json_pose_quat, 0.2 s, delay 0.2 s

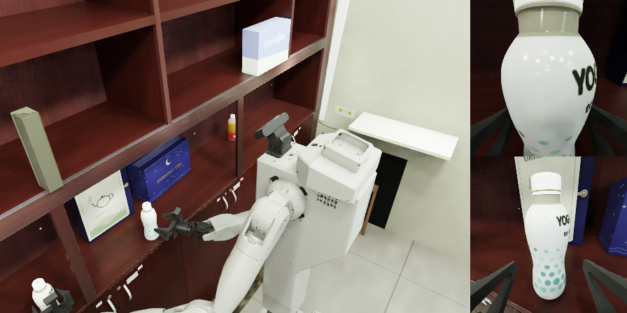R 557 243 98, 93 37 1, 37 -93 -1, 89. L 619 776 89, 100 -7 0, -7 -100 0, 89. Base. Camera -429 1001 1292, 49 -67 -56, -81 -59 0
{"right": {"position": [0.557, 0.243, 0.098], "rotation": [0.138, -0.691, -0.129, -0.698], "gripper": 0.089}, "left": {"position": [0.619, 0.776, 0.089], "rotation": [0.024, 0.705, -0.027, 0.708], "gripper": 0.089}, "base": [0.000, 0.000, 0.000]}

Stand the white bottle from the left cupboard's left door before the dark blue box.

{"right": {"position": [0.552, 0.236, 0.093], "rotation": [0.132, -0.693, -0.128, -0.697], "gripper": 0.090}, "left": {"rotation": [0.024, 0.705, -0.027, 0.709], "gripper": 0.090}}
